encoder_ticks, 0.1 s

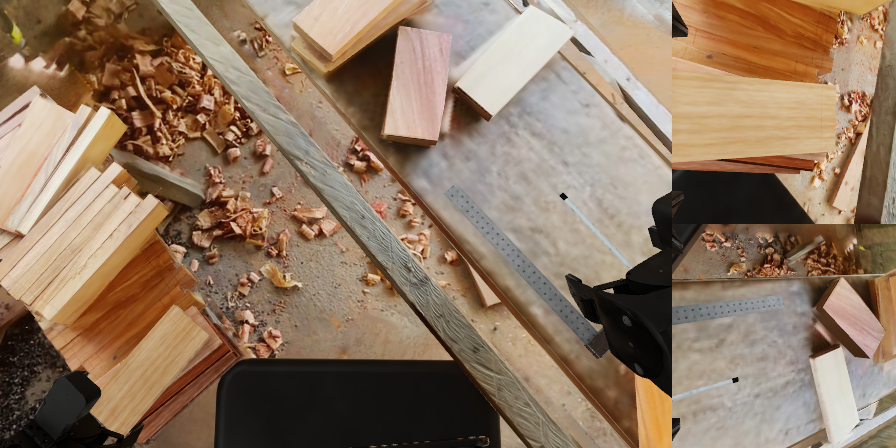R joints 75 -64 -91 -149 -125 65 -30, 276 -302 405, 53 22 -82, 37 -93 0, 105. L joints 60 23 31 -140 -14 34 -63, 182 347 151, 34 -36 -87, -73 -68 0, 105. Camera 191 18 1119, 22 -3 -98, -12 -99 0
2904,1314,1011,356,625,2790,1711,105,2729,2305,2400,459,1888,2434,1326,105

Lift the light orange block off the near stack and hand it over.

2904,1314,1011,356,625,2790,1711,105,2709,2312,2361,484,1875,2431,1346,105
